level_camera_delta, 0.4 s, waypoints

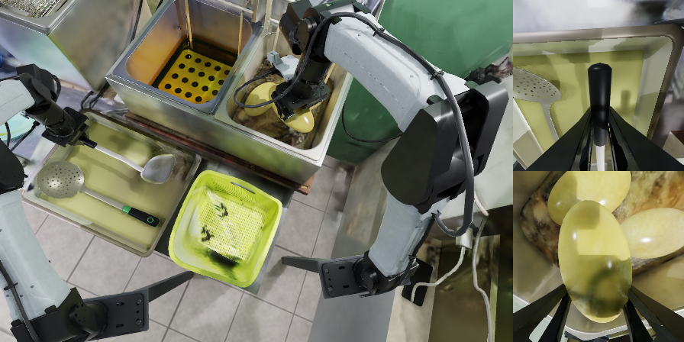R 127 520 329, -4 100 -1, 84 4 54, 66. L -478 712 323, -6 100 1, 42 2 91, 21. Camera 801, 7 95 31, 100 -7 0

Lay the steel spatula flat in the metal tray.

R504449480495500501494 L502546500499500496495
